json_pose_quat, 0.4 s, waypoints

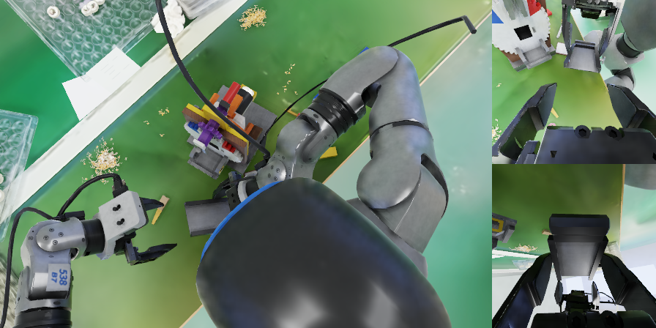R 148 18 116, 22 62 -76, -86 49 16, 58. L 196 96 152, -40 -64 -66, -91 37 20, 66. Camera 91 14 765, 14 -13 -98, -69 -72 0
{"right": {"position": [0.148, 0.018, 0.116], "rotation": [0.258, -0.446, 0.824, 0.236], "gripper": 0.058}, "left": {"position": [0.196, 0.096, 0.152], "rotation": [0.386, 0.542, -0.730, 0.152], "gripper": 0.066}}

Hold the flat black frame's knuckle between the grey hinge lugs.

{"right": {"position": [0.162, 0.024, 0.120], "rotation": [0.296, -0.476, 0.804, 0.197], "gripper": 0.016}, "left": {"position": [0.195, 0.088, 0.159], "rotation": [0.357, 0.501, -0.769, 0.174]}}
